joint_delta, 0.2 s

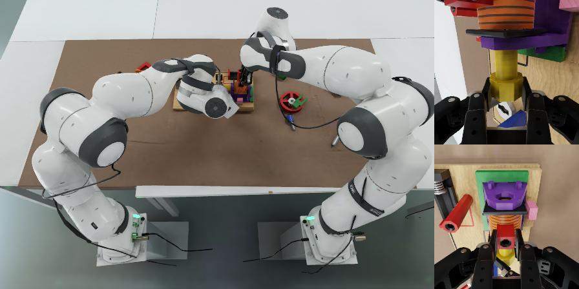R joints 19 10 9 -111 15 127 112, 532 -81 138, 1 26 -97, -100 3 0, 26. L joints -53 12 5 -122 81 152 -20, 534 12 95, 73 -2 -68, -68 3 -73, 37. Camera -179 1 1049, 42 2 -91, 0 -100 -2

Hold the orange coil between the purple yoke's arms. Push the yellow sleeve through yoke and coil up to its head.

R500500500500500500500501 L498513496516492506502463
